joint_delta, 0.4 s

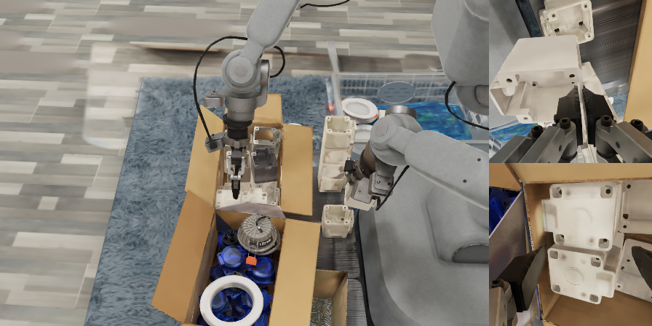R joints -7 72 -81 55 134 -25 18, 438 -6 141, -1 33 -94, 0 -94 -33, 76. L joints 71 -57 25 -102 -144 -30 -35, 166 -4 185, 12 -44 -89, 98 -9 18, 3. Camera 352 844 1160, 5 -68 -74, -100 -7 -1

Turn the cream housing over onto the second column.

R506503486500512505495499 L493443470529521446424497
